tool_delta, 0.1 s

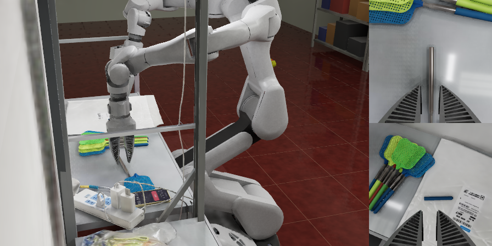R -263 679 1865, -22 96 -17, -59 1 81, 25. L -225 791 1488, 1 100 0, 93 -1 37, 34. Base. Camera 822, 0 40 92, 100 0 0

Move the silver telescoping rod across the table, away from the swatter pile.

R500500500500500500501 L500500504500500500502 B500500500
